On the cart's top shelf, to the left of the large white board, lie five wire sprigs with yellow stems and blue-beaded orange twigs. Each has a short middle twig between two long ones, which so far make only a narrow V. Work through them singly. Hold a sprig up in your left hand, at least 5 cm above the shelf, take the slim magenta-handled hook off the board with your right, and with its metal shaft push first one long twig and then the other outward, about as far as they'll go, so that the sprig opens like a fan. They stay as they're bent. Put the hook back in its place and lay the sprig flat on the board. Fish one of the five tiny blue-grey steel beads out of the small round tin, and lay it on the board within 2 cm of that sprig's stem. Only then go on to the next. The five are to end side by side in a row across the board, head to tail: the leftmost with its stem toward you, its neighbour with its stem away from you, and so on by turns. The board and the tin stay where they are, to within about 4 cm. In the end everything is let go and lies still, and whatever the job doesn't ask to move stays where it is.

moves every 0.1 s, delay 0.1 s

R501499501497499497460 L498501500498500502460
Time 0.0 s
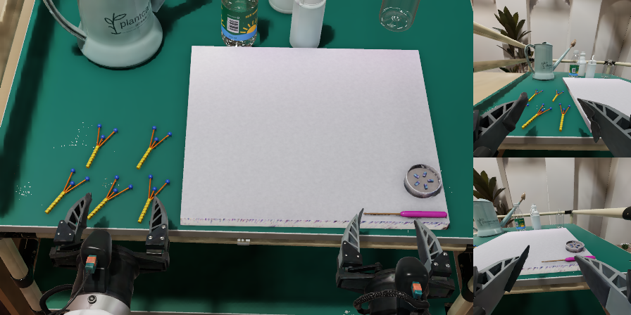C556 R553701364504513599600508495086e550675222 L462698367507513599600496494085e454675226

R502498501494499493460 L496501501495501503460
R504495502492498489460 L493501502493501506460
R503494503489497487465 L491500503491501507463
R504492504489496486477 L490499503490502507475
R504490504489495486490 L490498503491502508489
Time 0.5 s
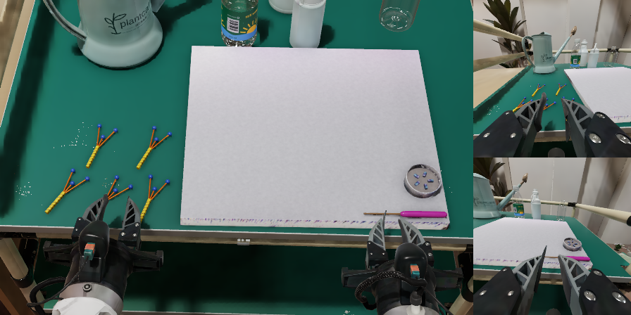C556 R554702365504529596600491499024e554676223 L460701368507526596600504492022e452676227

R504493504489494486500 L488498503491502508500
R503491505489494486500 L490499503491503507500
R503493505489493487500 L490498503491503507500
R502491505489492488500 L489499503490503507500
R504494505489492487500 L490498504491504507500
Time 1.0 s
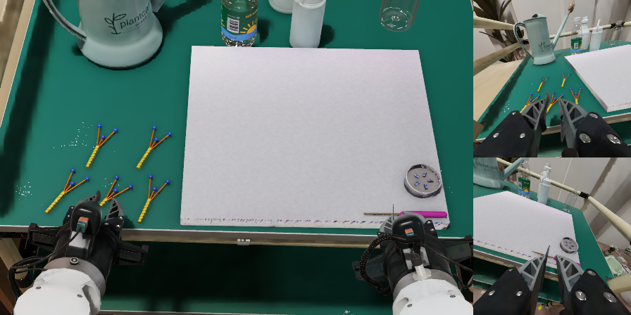C556 R557700365503553585593468517019e567675232 L454702369507546588597516484017e444676233

R504493506489492487500 L491498504491504507500
R504494505489491488500 L491500503491504507500
R503493505489490488500 L491499504491505507500
R504495505489490488500 L491500504490505506500
R504496506489490490500 L491500504490505506500
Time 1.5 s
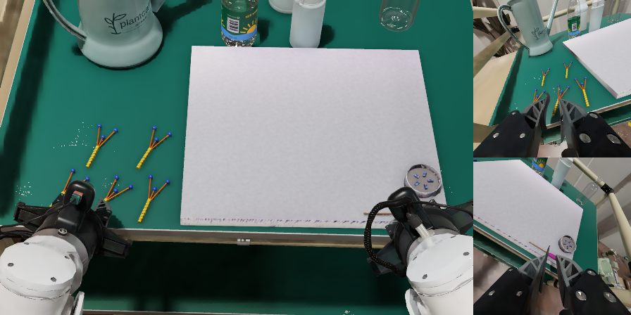C556 R558699366503568573581456538019e580672245 L450703369507561579594523474017e435675241

R505498504488490492500 L491500504491505507500
R507496506488490491500 L490500503491505507500
R507498505488489490500e518483534 L490500503490506506500
R505498506489488491500 L489500504490506506500
R506498505488487492500 L489500504491506506500
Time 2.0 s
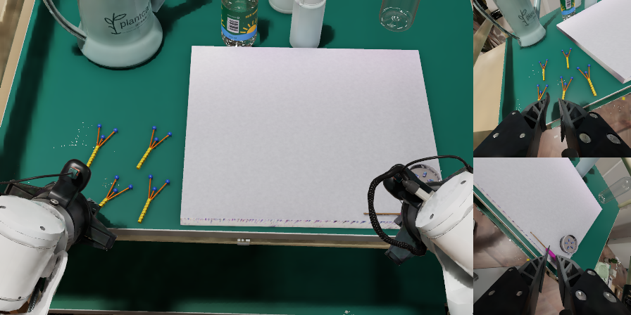C556 R560700367502583555564457563019e584668259 L446704370506575566587528460017e425671252

R506498505488487492500 L493501503490505503500
R507498506489487492500e509479530 L492499504491505503500
R506500505488487493500 L490499504491506504500
R507501505488487494500 L490501503491507505500
R507500505488487495500 L489500503491507505500
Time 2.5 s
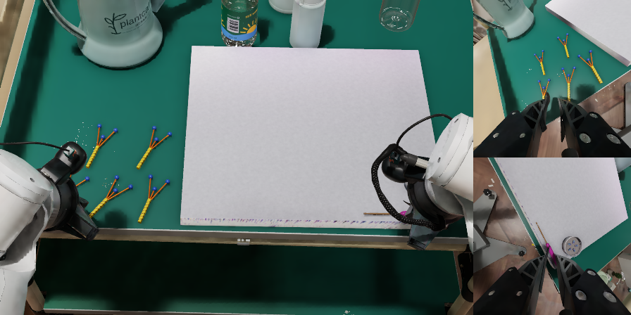C556 R562700368501594535541468585019e591657274 L442705371507585551580527446017e426670262

R506501504488487496500e509469528 L489501503491507505500e488487522
R508501504488486495500 L489500504491507505500e492487522
R509500504494492496500 L496500503494504502500
R505500503494493498500 L493499503495504502500
R504502502490490498500e499474520 L493502501493506503500
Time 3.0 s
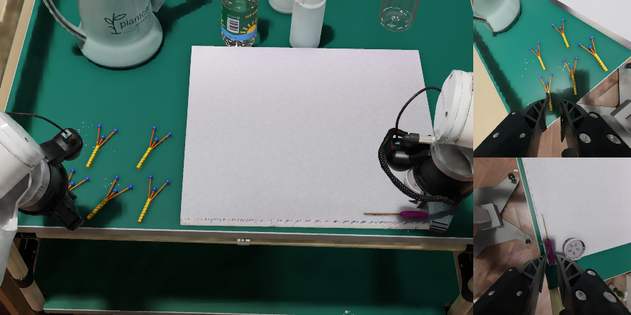C556 R564701369500598517520483596019e593645285 L438706372506592538571523434017e421663272

R506500504492492497500e499475518 L493500502495505503500
R508500505493492497500 L494500502495505502500
R505502502491489499500 L493501501493506502500
R504501503493491499500 L493500502494505502500
R504499503497497499500 L495499502498502501500
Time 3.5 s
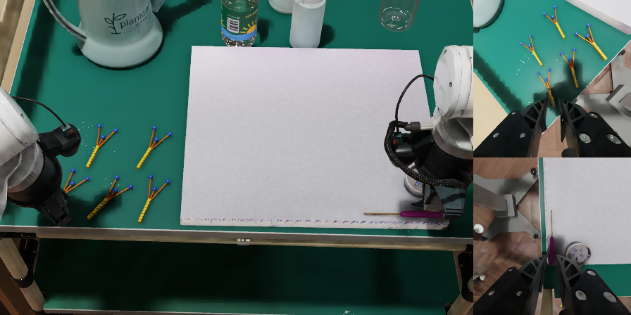C556 R566703370500600502502498600019e591636293 L436706372505596527563518424017e418658278

L498500501
hold
Le496497501
Le496497501
hold
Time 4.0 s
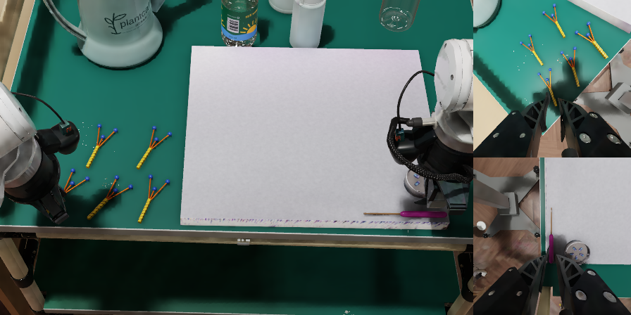C556 R567703370500600500501500600019e590634295 L435706373505596526562517423017e417657279

hold
hold
hold
hold
hold
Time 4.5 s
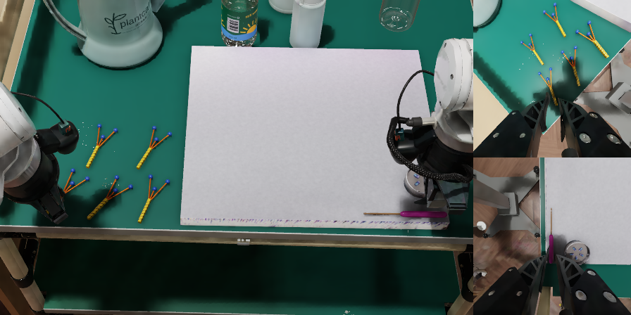C556 R566702370500600500501500600019e590634295 L435706373505596526562517424017e417656279

hold
hold
L500506502
L500511503499501500500
L503512502
L502509503
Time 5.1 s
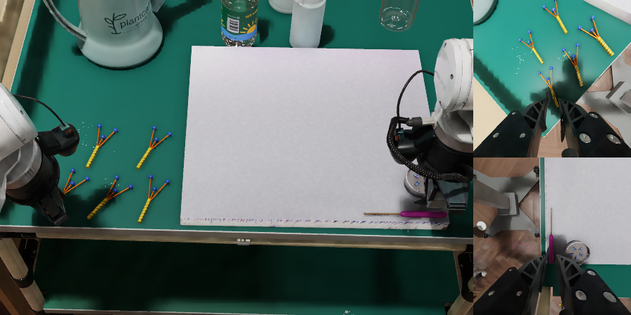C556 R566702370500600500501500600019e590634295 L434709373505597526562517423017e418657280

L503508503
L502507502
L502507502e498497502
L502507502e498497502
L499505501
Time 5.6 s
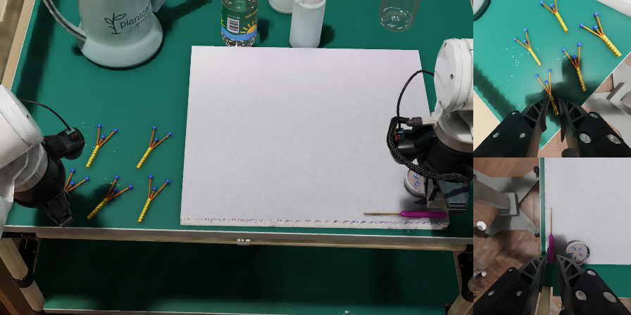C556 R566702370500600500501500600019e590634295 L435713375505597525562517423017e419657281

L500502501
L502501501
L502500500
L502500500
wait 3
Le489491502
Le478480503
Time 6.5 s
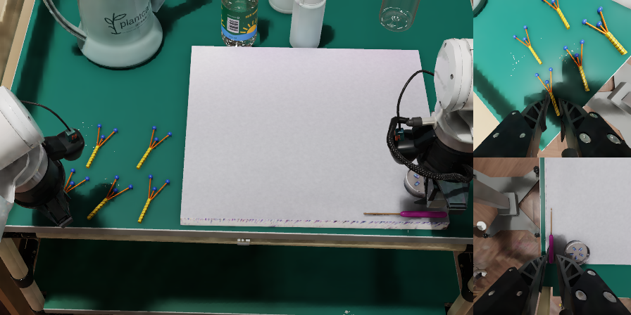C556 R566702370500600500501500600019e590634295 L436714375506597525562516423017e418656281

L494499500e474473505
L495500499e475470506
L490501499500499504500e475466507
L484501499500498505500e476462509
L481502499500498505500e477459510
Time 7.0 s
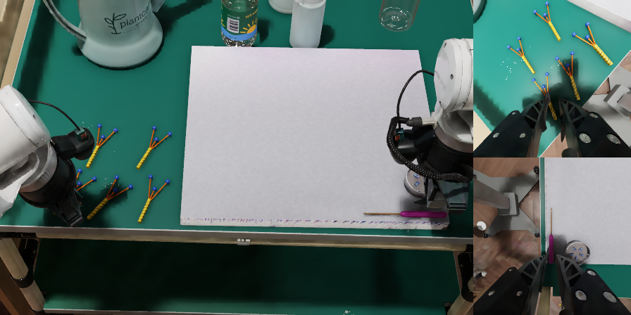C556 R566702370500600500501500600019e590634295 L440713375510596525560514421017e409646284

L481503498500497505500e480459510
L487504497499497503500
L486504496499497503500
L486504496499497502500e484468506
L487504496499497502500e484468506
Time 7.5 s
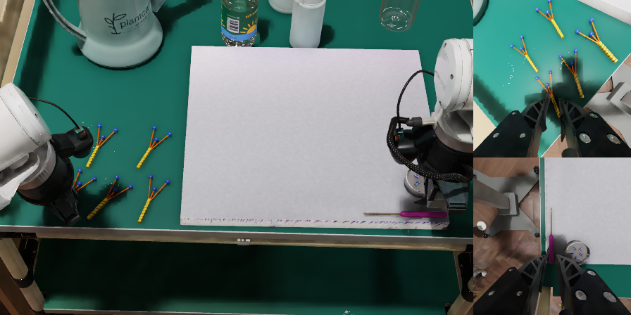C556 R566702370500600500501500600019e590634295 L439713376507596525559516421017e407641286

L487504497500497502500
L485504496499497502500
L492506494498498501500e489477505
L498506494e492480505
L497505494
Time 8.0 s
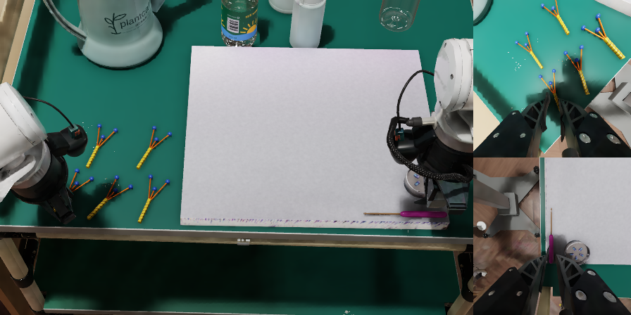C556 R566702370500600500501500600019e590634295 L436713376504596526560519422016e404636287

L499505494
L499505494
L500505495
L500505496
L500505496
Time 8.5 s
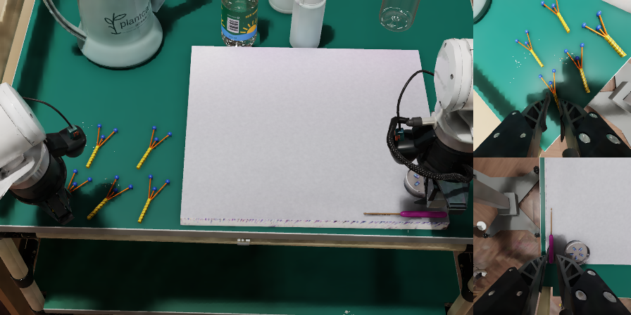C556 R566702370500600500501500600019e590634295 L435713376505596526560518422016e404634287

L500504496
L500504496
L500505496
L500505496
L500504496
L500504496
L500505496
R500503500 L500505496499499499483
R500507500 L500504496499499499483
R500509499 L499504496499499500494
R500510498e503493501 L499503497
R500510499e504491502 L499496497
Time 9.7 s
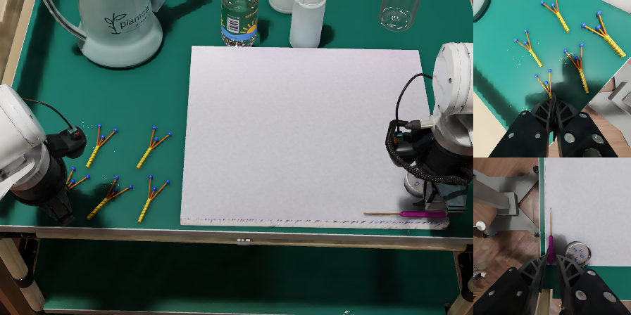C556 R565705370498600500500500600019e590634295 L436713376505596526561518423000e403634287

R506507501 L499490497
R503507500 L506479500500495495500
R501507500 L512471504501491492500
R500507499 L511475505501493493500
R500505499e503492502 L510479504501495495500
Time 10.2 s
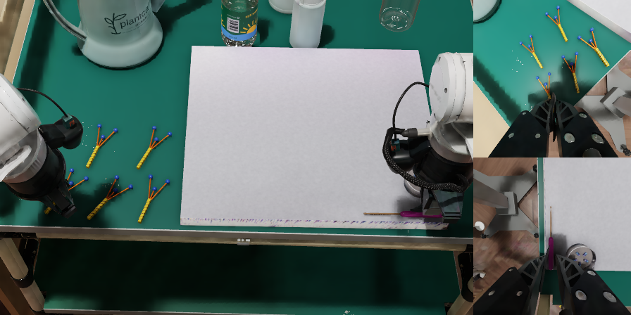C556 R566708370500600500501500600019e590632296 L439706374510597524568511428000e402631287

R500504499e503490502 L508482503500495496500
R506502501 L506483504500497497500
R504502501 L505486504501497498500
R502502501 L505489503501497498500
L504490502500498498500
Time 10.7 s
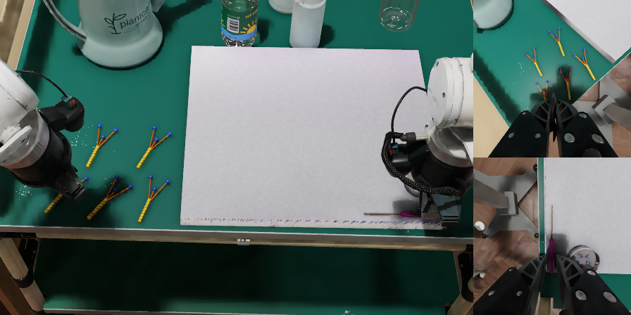C556 R566710370500600500501500600019e591630296 L442701375513596524573507432000e400623289

R499502500e502492502 L504490502500498498500
R500502500e502491502 L504490503501498498500
R505500501 L504490502501498498500
R503500501 L503493501
L501494502
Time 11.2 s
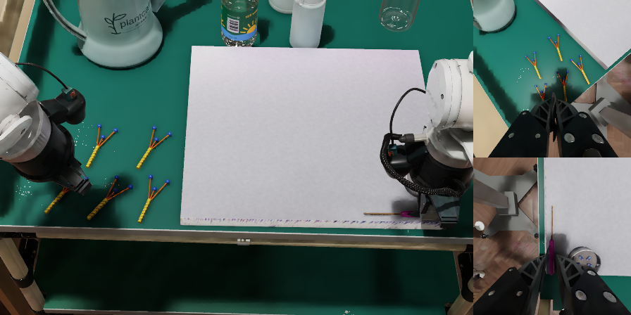C556 R566710370500600500500500600019e591628297 L444697375516596524575504434000e400619290

L501496501e500493502
L501497502e500493502
L500496502
L501496502
L501497501
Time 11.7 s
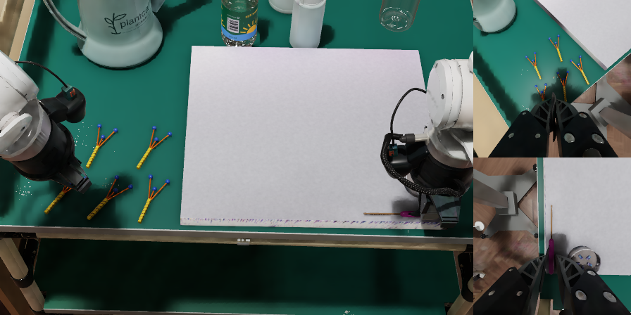C556 R566710370500600500501500600019e591628297 L444697375515596524575504434000e400617290

hold
hold
hold
hold
hold
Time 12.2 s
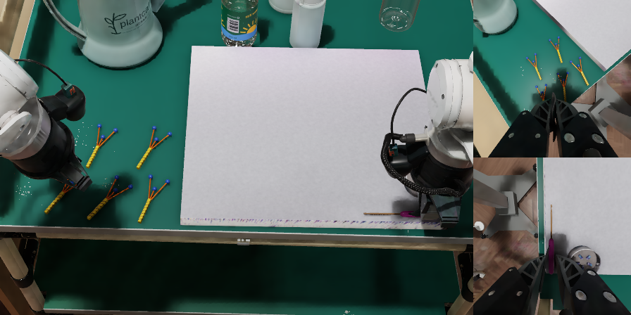C556 R566710370500600500501500600019e591628297 L444696375516596524576504435000e400617290

L496506499500497502517
L491512498499495505517
L487521495499494507513
L485523496500494509500
L489520494499495507500
L492517495499494507500
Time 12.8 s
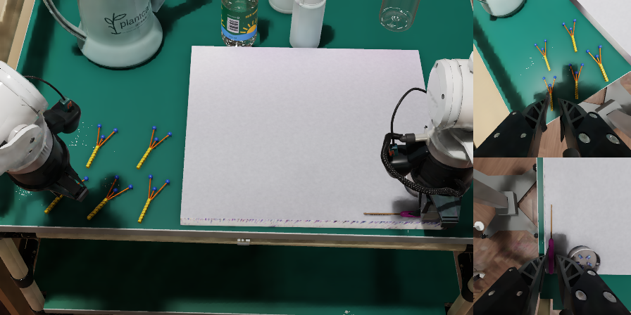C556 R566710370500600500501500600019e591628297 L438703375503596526581513443016e401618291

L492515497500493508500
L495510498500495506500
L499510499499498503500e506494508
L500510501e506491509
L499507503
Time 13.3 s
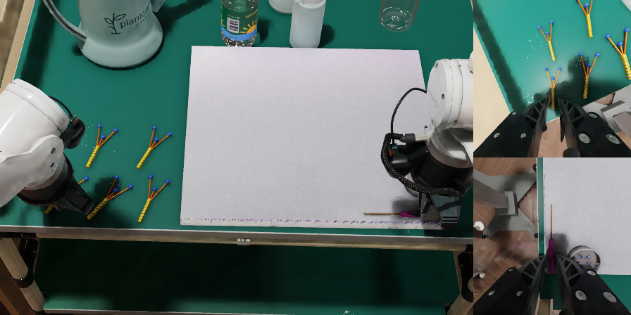C556 R566710370500600500501500600019e591628297 L435710374492596526584520450016e403618294

L499507503
L500508502
L500509501e505492507
L500508500e506489508
L498502502
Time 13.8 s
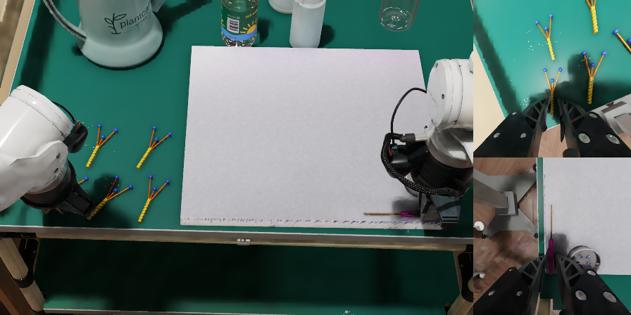C556 R566710370500600500501500600019e591628297 L435714375492596526584520450016e405616296

hold
hold
hold
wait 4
L500500500500500500483
L500500500500500500483
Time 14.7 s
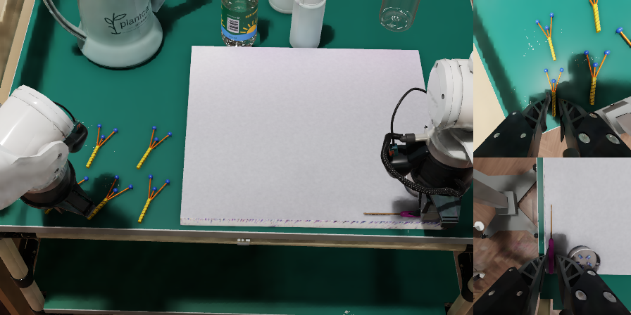C556 R566710370500600500501500600019e591628297 L435714375492596526584521449011e406614297

L500500500500500500494
hold
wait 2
L500493500
L500487500
L507476501500496494496
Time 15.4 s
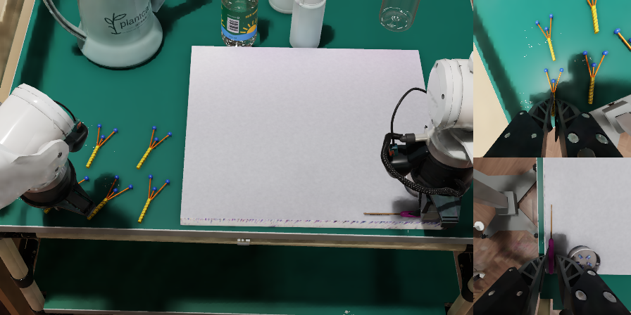C556 R566710370500600500501500600019e591628297 L435713375492596526584521449004e406613297

L514469502500492488496e492481494
L520462504501491486496e493478495
L521461504501491487496
L513476502500495493496
L504491501
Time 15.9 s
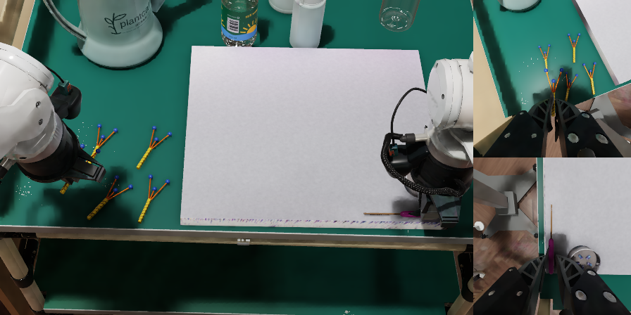C556 R566710370500600500501500600019e591628297 L443698375507597524592503460004e403607295

hold
hold
hold
R500500500500500500482 L508498502500499497496
R500500500500500500482 L515496503500497495496
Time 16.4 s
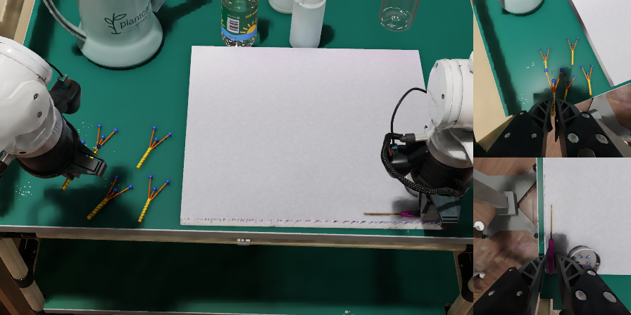C556 R566710370500600500501500600014e591628297 L444696375508597524592502461004e403606295

R500500500500500500493 L523494506499496494496
R500500500500500500493 L529493507499495493496e513492512
R500493500500500500493 L533492509499495492496e515490513
R500486500e506486501 L529492509499496494496
R491484505505502506493e514487495 L530492509499496494496
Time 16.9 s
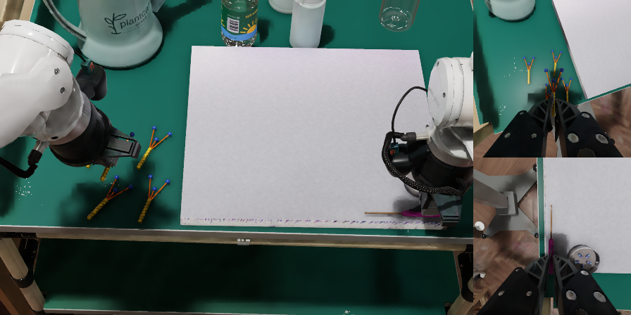C556 R566709370500600499501501600008e592628297 L458693377519596523594489469004e408604299

R486485510510503511493 L532492509499495493496
R477490512510502512493 L529493507498496493496
R469493515508502511493 L524495506498496494496e513495509
R467495514507502510493 L520496506499497495496e512493508
R467496515506501509493 L518495506499497496496
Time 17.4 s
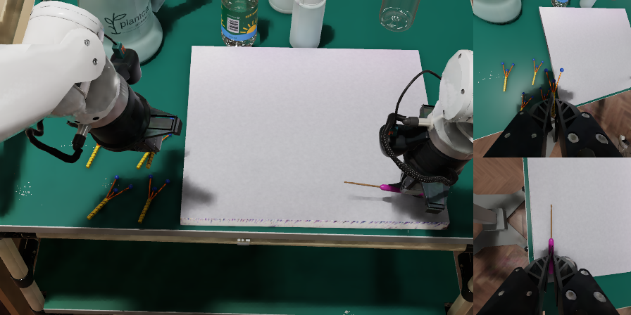C556 R557703377483597515507486599008e596626294 L473690380528593521594477477004e414603304

R466498516505501509493 L519495505499496496496
R464497517506501509493 L521494506499497495496
R480499509503501505493 L513497503499499497496
R479500509503501506493 L512498503499498497496
R472499514505502508493 L516497504498496495496
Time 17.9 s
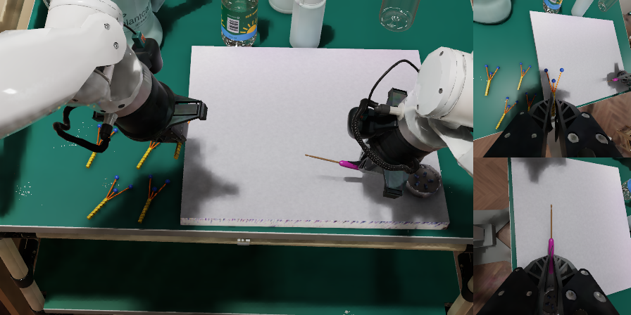C556 R542701385471592526513477596008e591630296 L482687382534592521593469482004e419603307

R464499516505501509493 L521495505498496494496
R478500509503500505493 L512497503499498496496
R479500510503501506493 L511497503499498496496
R473499513505502509493 L512497503498496495496e507497503
R468499513506501510493 L514496503498496494496e508496504
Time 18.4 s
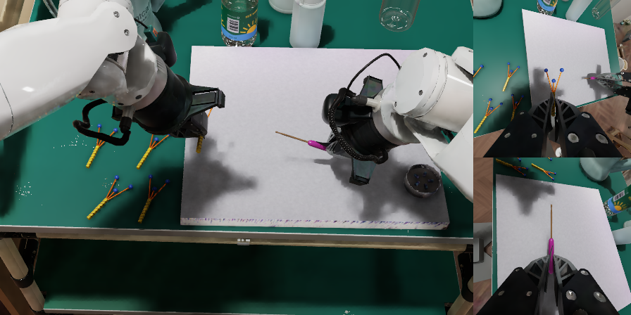C556 R531700392462586534518471594008e587633297 L489685384541589520591461488004e422604308

R481501507503501506493 L507498503499498497496
R485500506504501508493 L505497503498497496496
R484498507506502511493 L507497502497496494496
R485500504505502510493 L506498501498497495496
R484492500505501510493 L510491501497496493496
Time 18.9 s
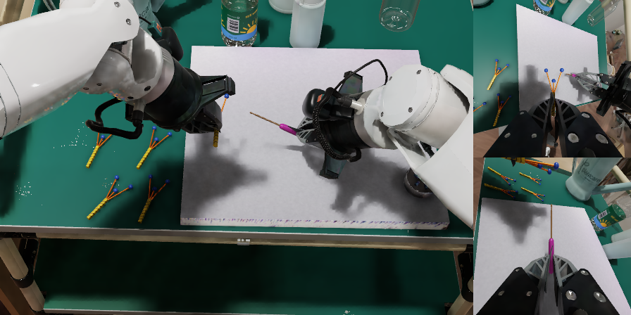C556 R521699398451575544526464590008e584638296 L494683385547586519588453495004e424603309

R481483498506501511493 L515483501496495491496
R488488498504500506493 L509488502498497495496
R494497498 L503496501
R498499499
R498499499
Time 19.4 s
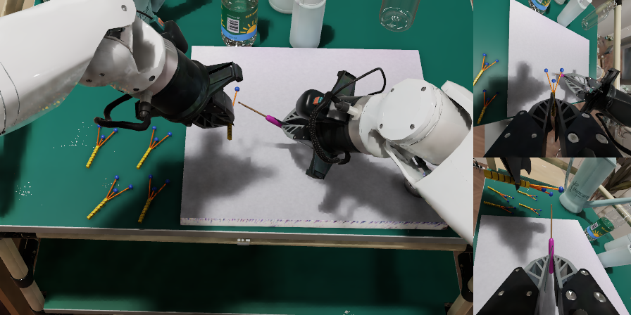C556 R516695398444567549530461587008e585641294 L498679384554583517584445501004e424603309

hold
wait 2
R495497500
R492494501
R485489500
R482486500
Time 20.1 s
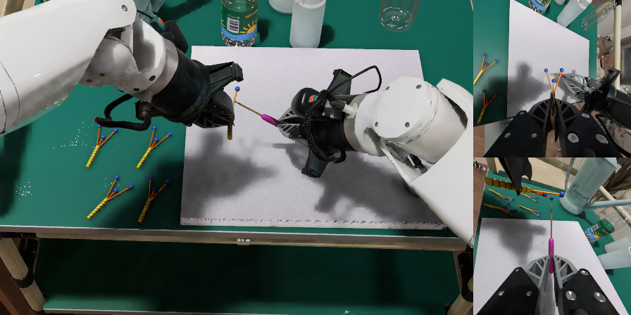C556 R514694398444567549530462587008e585641294 L498679385554583517584445501004e424603309

R480492498
R482499496 Le498508499
R486505492 Le497509499
R489509489
R492509488
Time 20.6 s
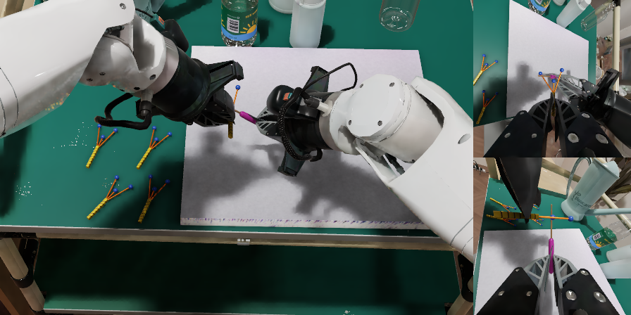C556 R506692396444566549531461587008e583642295 L498679385554582518584445501004e423605309

R494508487
R497505489
R498504491
R499502495
R499502497
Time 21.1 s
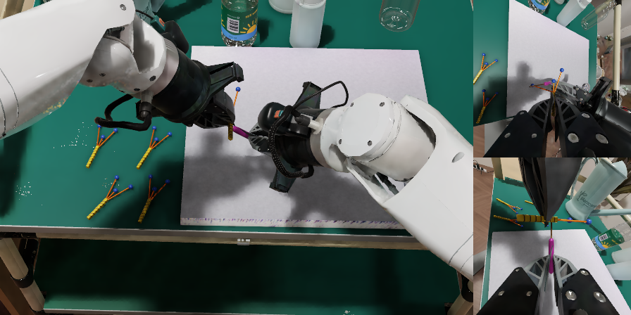C556 R504694392444566550531461587008e584644293 L498679384554583517584445501004e423605309

R501498507 L499499502
R504496517 L499499502
R510488519 Le498507499
R515484516 Le498508499
R517483507 L501501498
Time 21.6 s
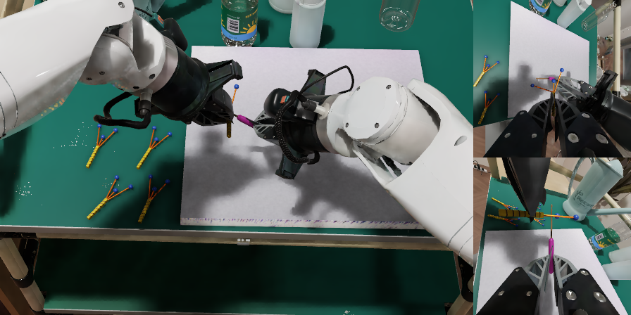C556 R508691397443567548530462587008e583642295 L498679385554582518584445501004e423606309

R518483500
R514486492
R510487489
R506492486
R505495485
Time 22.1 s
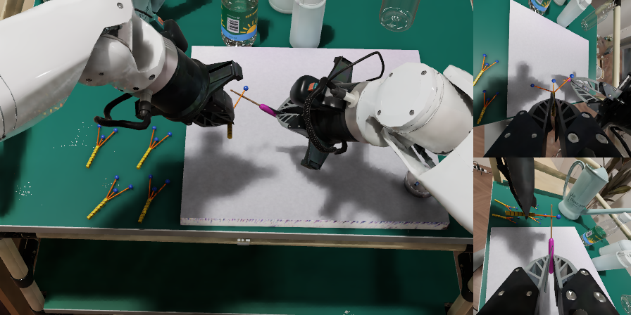C556 R514685395444567549530461587008e589639293 L498679385554583518584445501004e423607308

R502497491
R501499497
R500503503
R502506507
R510513508
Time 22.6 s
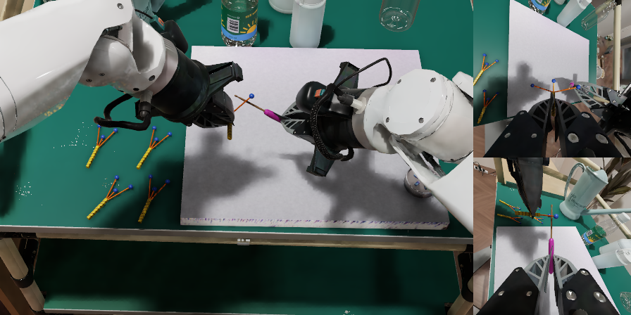C556 R515685393444566549530461587008e592639291 L498679384554583517584446501004e423607308

R517518506
R526518496496500495493 L500503500500500502496e502505501
R533516487492499489493 L499506499500500505496e504505502
R524505491495498491493 L502505498499500504496
R522502491496498492493 L503507498500500506496
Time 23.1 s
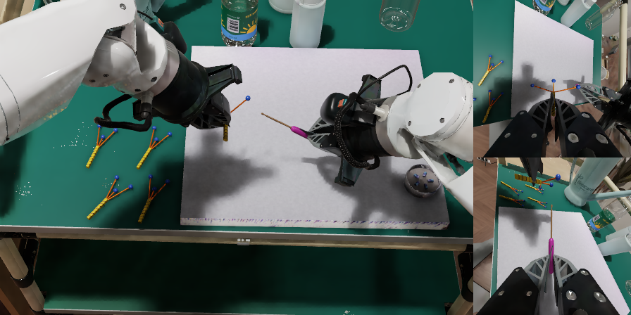C556 R527692391449574543526465590008e594638290 L497681384549585518586450502004e424608309

R528507486494498490493 L501510498500500510496
R528506488495499490493e508494497 L501510497500501509496
R526505488495498491493e506495498 L502509498500501508496
R528506485494498491493 L498511498500501510496
R529506488494499491493 L500509498500501509496
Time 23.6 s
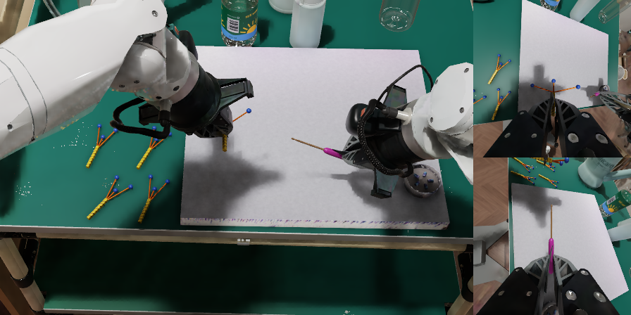C556 R539695384460585534518471594008e597634289 L496686384536591518593463502004e428608310

R528506488494498491493 L500509498500501510496e512506504
R531507487493498489493 L499511498500500511496e514508505
R528506489494498491493 L504510497499501508496
R526506489494498490493 L502512497499501509496
R532508486492498488493 L499514497499501512496
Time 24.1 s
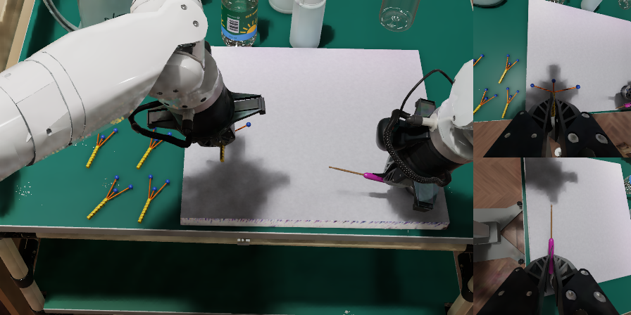C556 R553699376474594522510480598008e600629290 L495691383520596518598480501004e434610312

R522504491495499492493 L501511496500501508496
R519504494494498492493 L501511497500500509496
R520507491492497489493 L497514497499500512496
R513504495495498492493 L502510496499501508496e516510502
R508504497494498492493 L500511497499501509496e516511501
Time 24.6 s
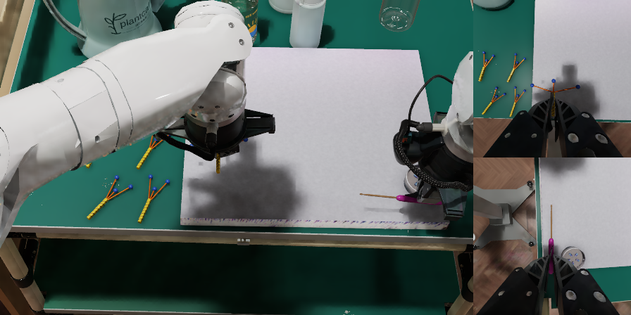C556 R564702371489599509504492600008e598626292 L494696382502598518600498501004e443611314

R509505497491497489493 L499514497499501511496
R504503499494498492493 L503510497499501508496
R503505501499500497493e495491506 L501507498500501505496
R502509500e499493503 L499505499500500504496
R504509500 L500506498499500505496
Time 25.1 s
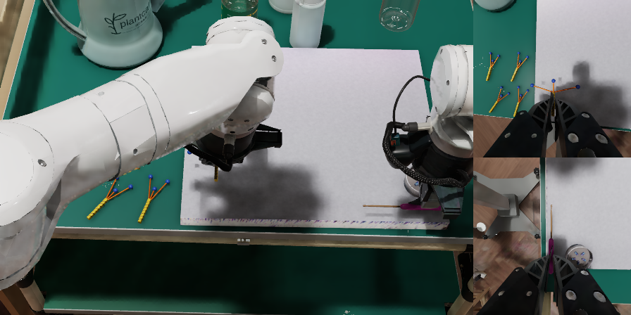C556 R566706370500600500501500600008e593624297 L493701382488598518599512501004e451615314

R502508500 L501505498499500504496
R500508500 L501505498500501503496
R500509499 L500505498500501503496
R500509499 L500504499500501504496
R499507499 L501503499499501503496
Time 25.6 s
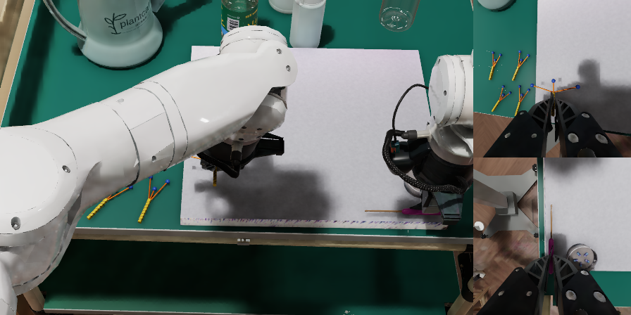C556 R566709370500600500501500600008e592624298 L493703381483597518598517501004e454616314

R499504499e498495503 L501502499
Re499494503
R502500501
hold
hold
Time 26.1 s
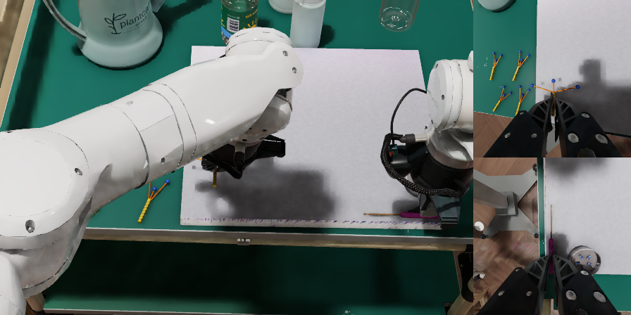C556 R566710370500600500501500600008e592623298 L493703381481597518598519500004e456617314

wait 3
R500500500500500500514
R500500500500500500511
R500500500500500500508
hold
hold
